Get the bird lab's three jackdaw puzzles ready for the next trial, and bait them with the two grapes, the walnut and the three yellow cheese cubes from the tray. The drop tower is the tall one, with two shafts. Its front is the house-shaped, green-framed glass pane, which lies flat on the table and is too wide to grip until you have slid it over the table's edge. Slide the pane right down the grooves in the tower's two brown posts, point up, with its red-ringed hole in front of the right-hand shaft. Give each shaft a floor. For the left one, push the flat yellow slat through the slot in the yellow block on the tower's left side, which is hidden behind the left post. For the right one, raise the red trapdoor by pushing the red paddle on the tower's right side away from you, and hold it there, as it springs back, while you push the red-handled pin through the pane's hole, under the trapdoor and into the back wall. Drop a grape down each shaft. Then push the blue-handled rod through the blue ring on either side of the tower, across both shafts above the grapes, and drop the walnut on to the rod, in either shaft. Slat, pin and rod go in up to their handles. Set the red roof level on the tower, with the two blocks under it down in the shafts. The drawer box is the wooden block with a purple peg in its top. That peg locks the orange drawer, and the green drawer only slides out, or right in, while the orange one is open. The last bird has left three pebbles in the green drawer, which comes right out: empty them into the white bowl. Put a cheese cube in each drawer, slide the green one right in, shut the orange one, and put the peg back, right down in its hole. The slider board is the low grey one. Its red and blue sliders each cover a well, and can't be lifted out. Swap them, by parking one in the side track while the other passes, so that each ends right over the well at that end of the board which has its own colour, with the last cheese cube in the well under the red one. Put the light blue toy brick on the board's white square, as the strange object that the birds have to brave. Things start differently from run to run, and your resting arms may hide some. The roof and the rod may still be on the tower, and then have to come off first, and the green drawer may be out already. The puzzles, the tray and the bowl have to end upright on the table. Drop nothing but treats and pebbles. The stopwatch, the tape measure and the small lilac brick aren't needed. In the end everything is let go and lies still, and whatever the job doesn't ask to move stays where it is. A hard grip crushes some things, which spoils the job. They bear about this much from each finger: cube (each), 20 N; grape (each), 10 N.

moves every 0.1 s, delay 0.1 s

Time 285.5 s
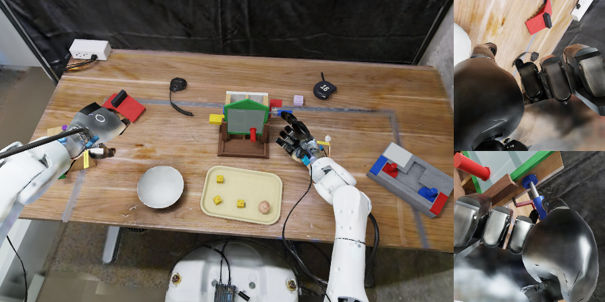C559 R543689398451471582498406466013e559671250 L430663357480593530523475594036e391644235

R488501498
R500500500500500500490
R500500500
hold
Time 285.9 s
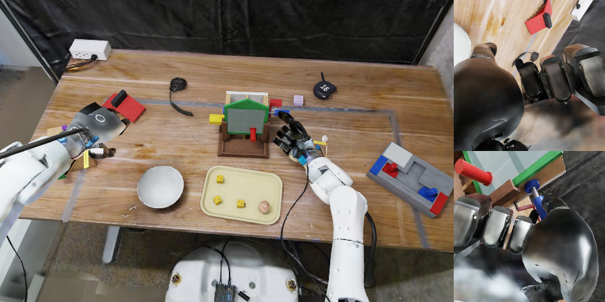C559 R541689398451471582498406466013e559671250 L430663357480593530523475594036e391644235

hold
hold
R498500499499496500490
R497500499498493499490
R498500500498495499490
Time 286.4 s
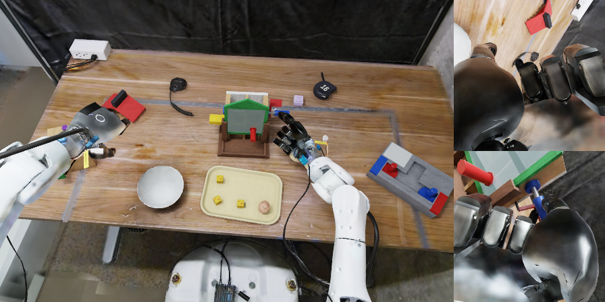C559 R541689398449472581499406467013e560671251 L430663357480593530523475594036e391644235

hold
hold
hold
hold
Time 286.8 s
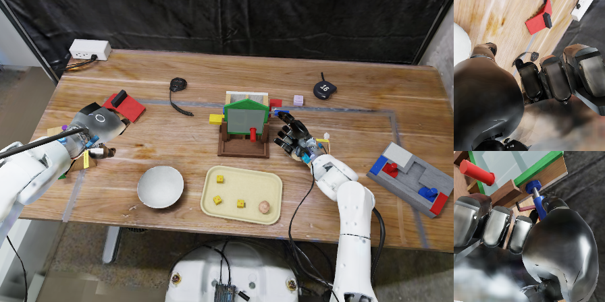C559 R541689398447473580499405468013e562671252 L430663357480593530523475594036e391644235

R496500499
R493500499500500502490
R491500499
R492500499
R492500499
R491500499500500502490
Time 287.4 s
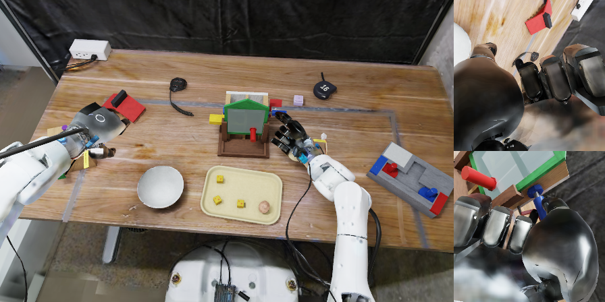C559 R539689398447473580500405468013e561671252 L430663357480593530523475594036e391644235

R490500499
R492500499
R495500499
R497500499
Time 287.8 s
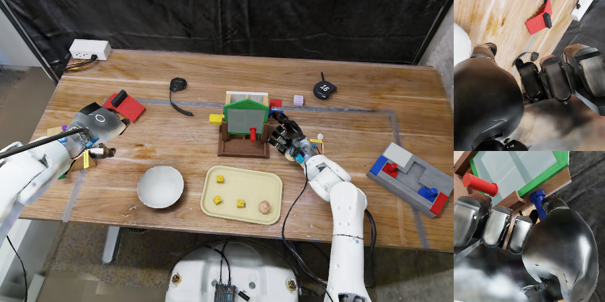C559 R536689398448472580502405468013e560671252 L430663357480593530523475594036e391644235

R497500499
R497500499
R497500499
R497500499
R498500499
R498500499
R498500499500499500526
R498500499500499500526
R498500499500500500517
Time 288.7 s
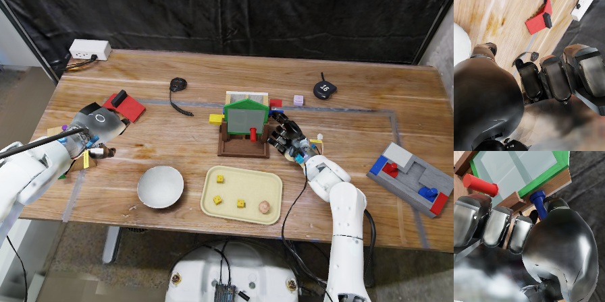C559 R535689398447471580502405468024e559671252 L430663357480593530523475594036e391644235

R505501501
R504501501
R503500501
R503500501
R513503491 L513505497499501498500
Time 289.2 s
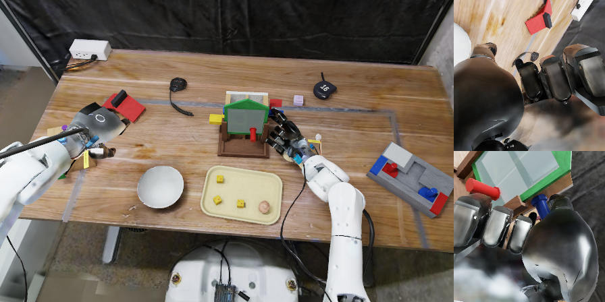C559 R535689398447472580502405468034e560671251 L430663357480593530523475594036e392645235

R523507481 L525510495498503496500
R527508477501497494500 L533513494497505495507
R526505477502494488500 L534512494496505495507
R521497483503492484500 L534512494496505495506
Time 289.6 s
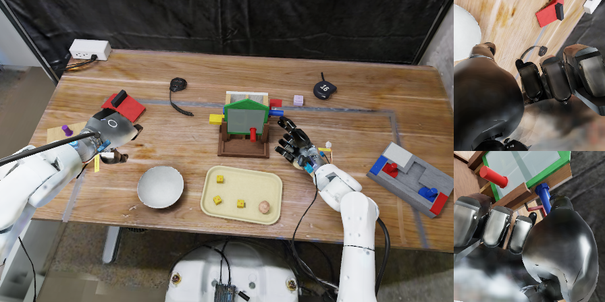C559 R544690390442474577496406466034e567671246 L441667354487596527526477594041e393646236

R515495487504491483500 L533512495497505496500
R511492490504490483500 L533512494497505496505
R509493489504490483500 L534512494496505496500
R510493490504490482500 L534512494496505496500e500501510
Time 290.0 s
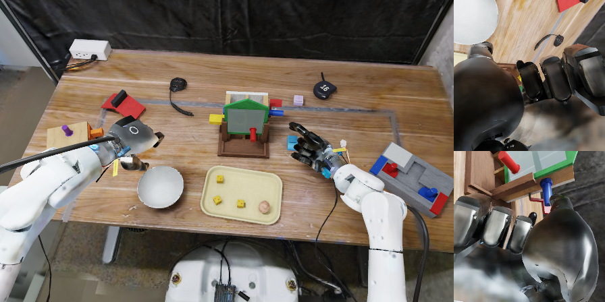C559 R549688385429486569481410462034e579670244 L452672351493597523531480593046e394648238

R509493490504490482500 L534512495497505496500e500501510
R509493489504490483500 L534512494497506497506
R508492489504490483500 L534512494497506498506
R509494489504490483500 L533512495497506498500
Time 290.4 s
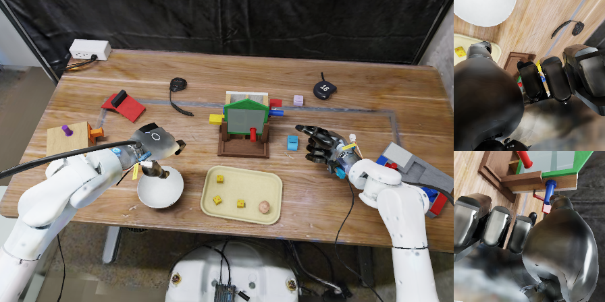C559 R554685381419502559464419454034e592665244 L465677348499598518536483592050e395649242

R509494489504490483500 L533513494496506498500
R509494489503490482500 L532513494496506498500
R509494489503490482500 L532513495497507498500
R509493489504490483500 L532513495497507499505
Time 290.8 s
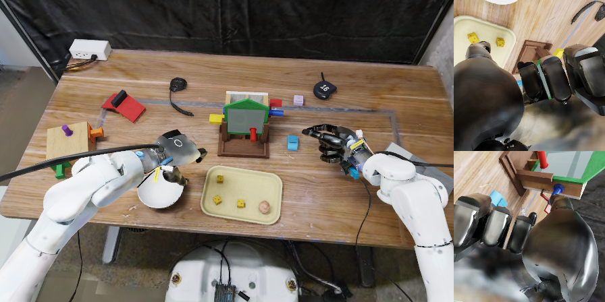C559 R558683377415521548452431445034e605658244 L477681345503599514544487589051e398652247

R509493490504490483500 L533513495497507499505
R509495489504490483500 L534512495497507499500
R509494488504490483500 L533513494497507500500
R509495488503490483500 L533512494497507500500
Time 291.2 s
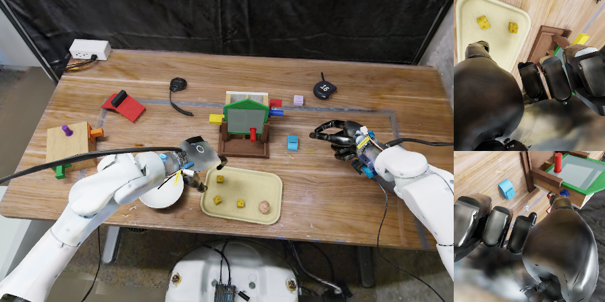C559 R563680373416540538445447435034e615648244 L490686343505599509552490585055e402655254

R509495488503490483500 L533512494497508501500
R509495489504490483500 L533513495498508501500
R509495488504490483500 L533513495498507501500
R510494488503491482500 L533513494498507501500
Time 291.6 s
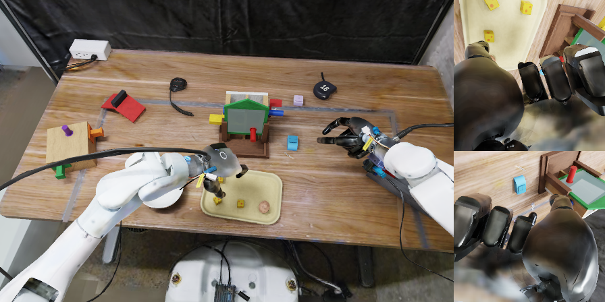C559 R567677369424558529444464425034e624636244 L503691340505600505560493580055e408658261

R511494489503491482500 L533512494498508502500
R510494489504490483500 L533513494498508502500
R510495488504490483500 L533512495498508502500
R510495487503491483500 L532513494498508503500
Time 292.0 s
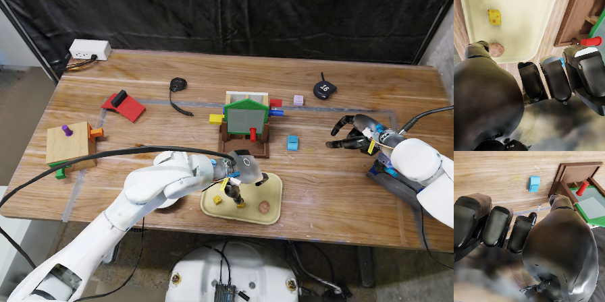C559 R571674365438575523448482417034e629624243 L516696337503600502568496573055e416660267

R510495488503491483500e504484494 L531514495498508503500
R510494489503490483500e503491492 L522522496499506502500
R509495487503490484500 L512530498499503501500
R510495488503491484500 L504522497
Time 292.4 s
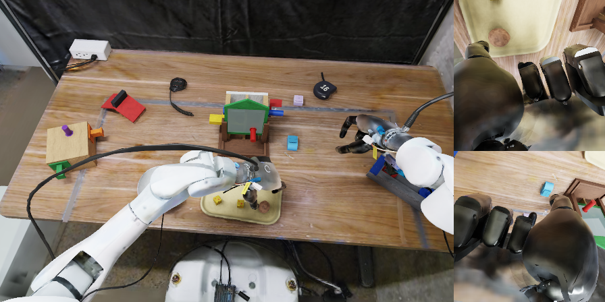C559 R576671361455587519457498410034e631616241 L526703335500600501575499567055e424662273

R510496487503491483500 L501509497
R510496487503490483500e500502488
R509496487503490484500e499507486
R509496488503492485500
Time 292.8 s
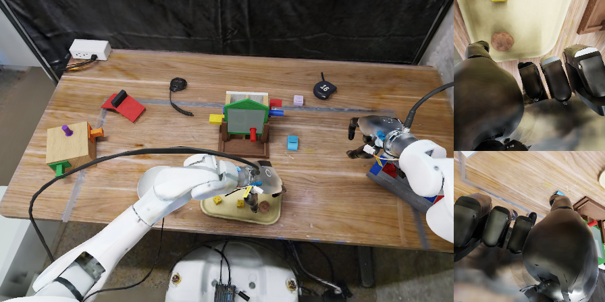C559 R580669356477595519471512405034e632613236 L526706335500600500575500566055e424662272

R509495488503491484500
R509496487502491484500
R511496488503491484500e498510483
R510496489503492485500e497513482
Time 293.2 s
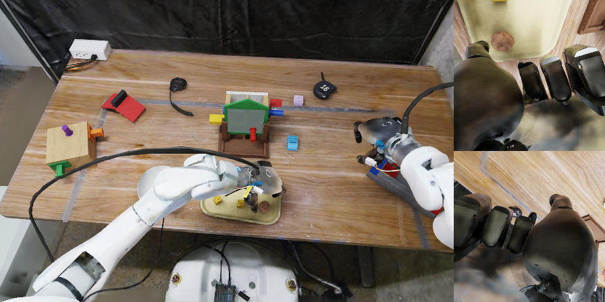C559 R585666352498598521488521403034e632613231 L527707334500600500575500566055e424662272

R507498490502494488500
R505497493502494491500
R503499495501497495500
R504499496501498495500
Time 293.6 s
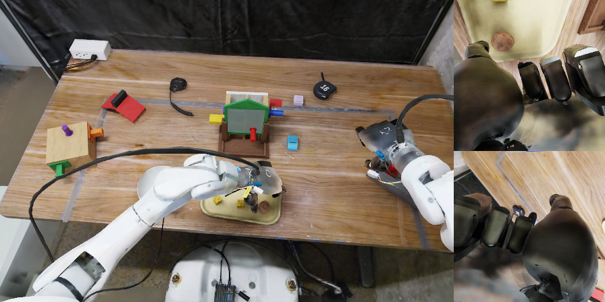C559 R587665349512596525501525403034e631616226 L527707334500600500575500566055e424662272

R504498495501496494500e498507492
R505498494501496493500e497509490
R505496496502496493500
R503496497501497494500
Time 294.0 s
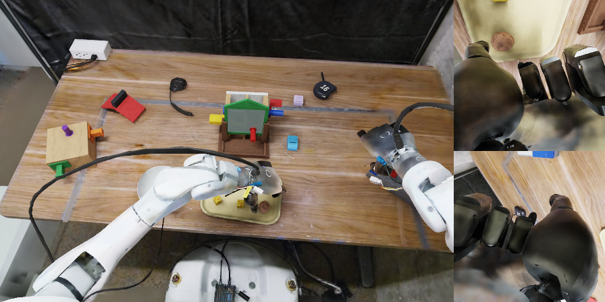C559 R589664347520594527508526404034e630618223 L527707334500600500575500566055e424662272

R502499498
hold
hold
hold
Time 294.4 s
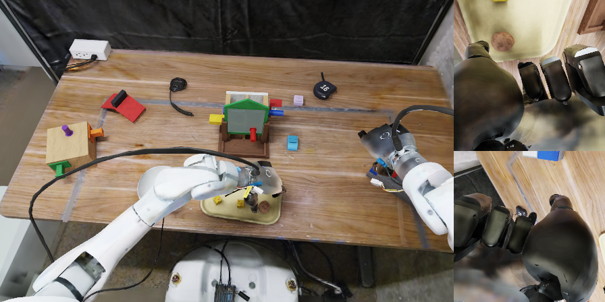C559 R590663347523593527511526404034e630618222 L527707334500600500575500566055e424662272

L500509500
L500516500
L499517499
L499514499
L499512500
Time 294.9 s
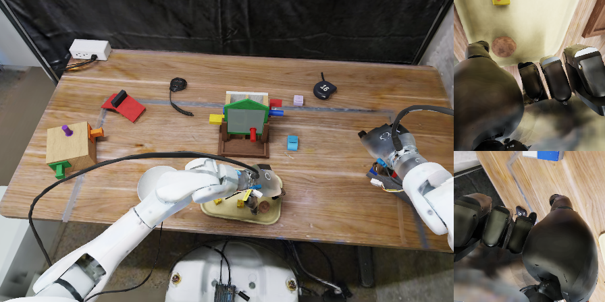C559 R590663347523593527511526404034e630618222 L527712335500600500575500566055e424662271

L499510499
L499509499
L500508500
L499506500
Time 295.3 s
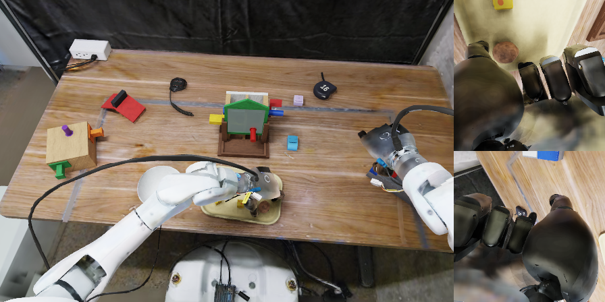C559 R590663347523593527511526404034e630618222 L527715335500600500575500566055e424663271

L500505500
L500506500
L500505499
L500502499500500500460
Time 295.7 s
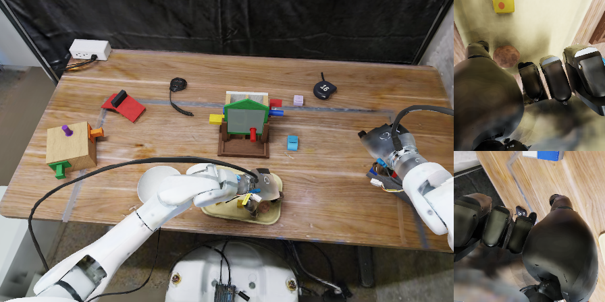C559 R590663347523593527511526404034e630618222 L527718335500600500575500566055e424663271

L500500500500500500460
L500500500500500500471
L500500500500500500471
L500500500500500500471
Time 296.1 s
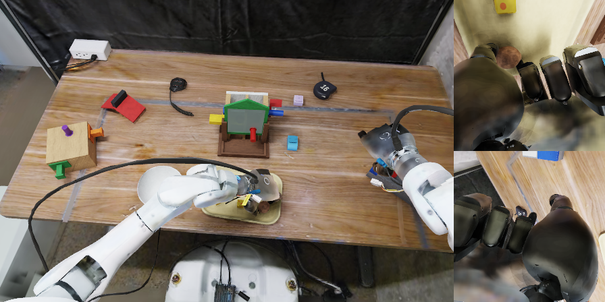C559 R590663347523593527511526404034e630618222 L527718335500600500575500566032e424663270

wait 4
L500486500
L500472500
L499459509502501500490
L496454517503501501490
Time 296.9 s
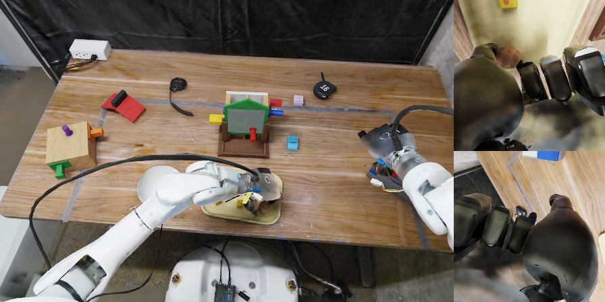C559 R590663347523593527511526404034e630618222 L526712333499600498575502566032e424662272

L493451527505502502490
L492449532506503502490
L490448536506503502490
L489449537505502502490
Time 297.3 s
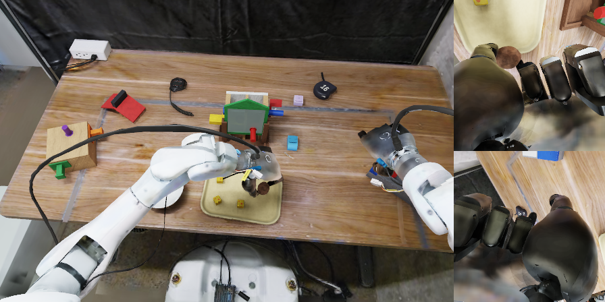C559 R590663347523593527511526404034e630618222 L524695342497600503578501563032e425658281

L488450537505502503490
L489450537506503503490e492466539
L489451538506503502490e489460539
L485454540506503504490
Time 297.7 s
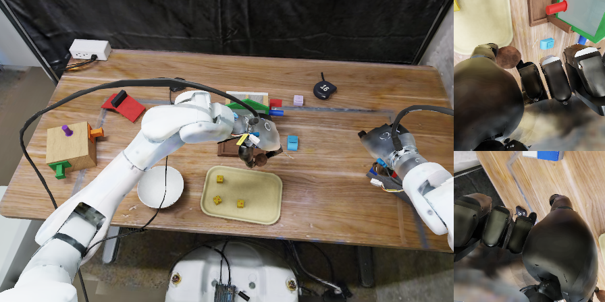C559 R590663347523593527511526404034e630618222 L521676354494600508581500559032e425648295

L486463539506503504490
L488469537505503503490
L489478533504503503490e494464522
L489482533505502503490e493465520
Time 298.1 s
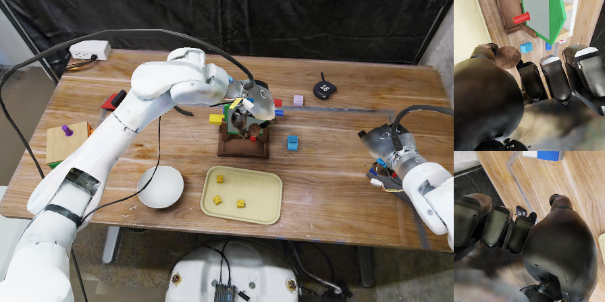C559 R590663347523593527511526404034e630618222 L517663368491599515584499555032e425635306

L486489535505502504490
L488493534504503504490
L488497534504503503490
L488499533504503503490
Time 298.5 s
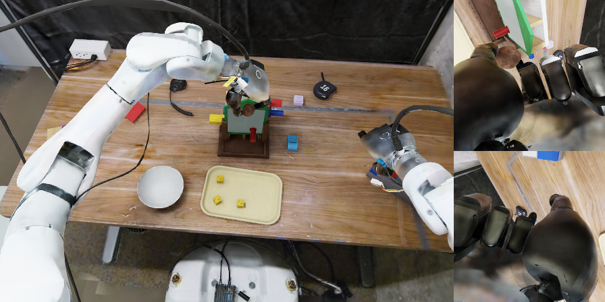C559 R590663347523593527511526404034e630618222 L513660381488597522586499551032e425624313

L488502533504503503490
L489502532504503503490
L493500519
L494501516501501501490
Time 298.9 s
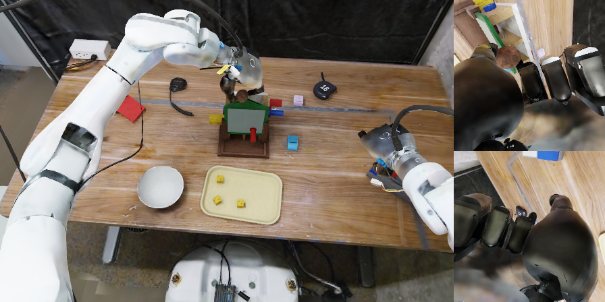C559 R590663347523593527511526404034e630618222 L509661393485595527588500547032e429617317

L495504517502502501490
L494505517502502502490
L497502511
L499504505
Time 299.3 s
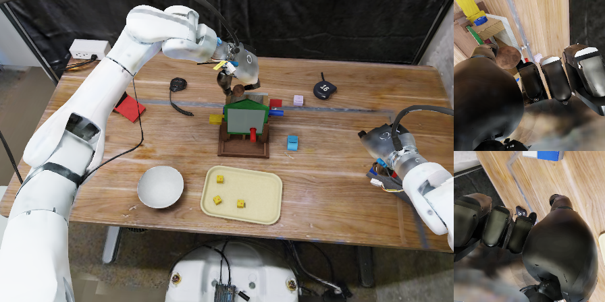C559 R590663347523593527511526404034e630618222 L508663400484594530589501545032e431614319

L499506503
L499508501
L500508500
L500508500
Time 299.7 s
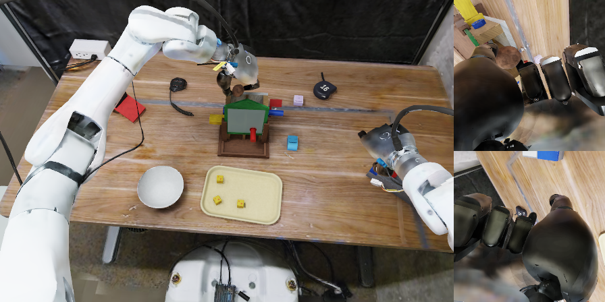C559 R590663347523593527511526404034e630618222 L507665401484594531590501544032e432614319

L500508501
L500508501
L500505501
hold
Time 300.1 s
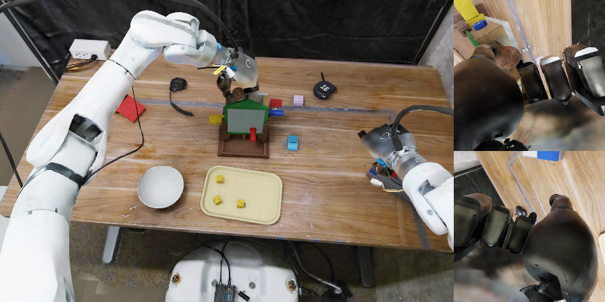C559 R590663347523593527511526404034e630618222 L507668401484594530590501544032e432614319

hold
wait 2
L500500500500500500522
L500500500500500500522
L500500500500500500517
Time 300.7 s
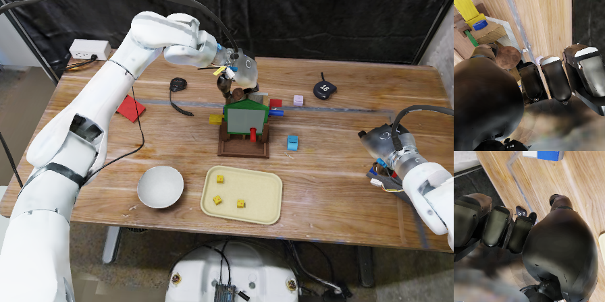C559 R590663347523593527511526404034e630618222 L507668401484594530590501544039e432615319

hold
hold
hold
hold
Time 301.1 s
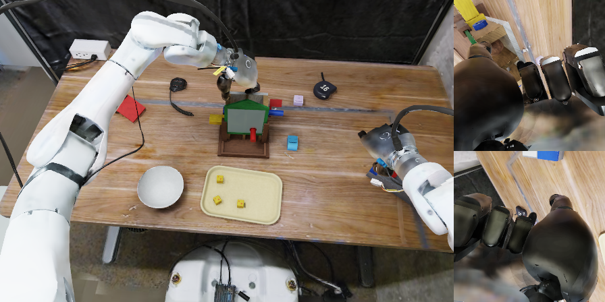C559 R590663347523593527511526404034e630618222 L507668401484594530590501544049e432614319

L499485500
L497470501500499499500
L485476505502492495500
L471491508502486491500
L463509506500483490500
